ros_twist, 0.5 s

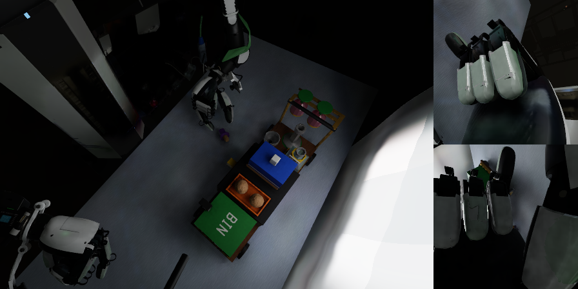R 391 -328 148, 24 -24 -94, -71 -71 0, 46, tips 39 103 69, 40 33 75, 23 74 8, 39 72 -5, 53 72 -17. L 346 195 48, 58 -28 -76, -43 -90 0, 46, tips 29 -108 73, 30 -36 77, 20 -74 9, 32 -73 -5, 47 -73 -20. Camera 578 -108 717, -26 32 -91, 77 63 0

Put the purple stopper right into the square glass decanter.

right_twist: {linear: {x: 0.000, y: 0.000, z: 0.000}, angular: {x: 0.00, y: 0.00, z: 0.00}}
right_gripper: {position: 0.050}
right_thumb: {thumb_x: 0.000, thumb_y: 0.000, thumb_z: 0.000}
right_index: {index_x: 0.000, index_y: 0.000, index_z: 0.000}
right_middle: {middle_x: 0.000, middle_y: 0.000, middle_z: 0.000}
right_ring: {ring_x: 0.000, ring_y: 0.000, ring_z: 0.000}
right_little: {little_x: 0.000, little_y: 0.000, little_z: 0.000}
left_twist: {linear: {x: 0.022, y: -0.012, z: -0.043}, angular: {x: 0.00, y: 0.00, z: 0.00}}
left_gripper: {position: 0.044}
left_thumb: {thumb_x: 0.000, thumb_y: 0.000, thumb_z: 0.000}
left_index: {index_x: 0.000, index_y: 0.000, index_z: 0.000}
left_middle: {middle_x: 0.000, middle_y: 0.000, middle_z: 0.000}
left_ring: {ring_x: 0.000, ring_y: 0.000, ring_z: 0.000}
left_little: {little_x: 0.000, little_y: 0.000, little_z: 0.000}
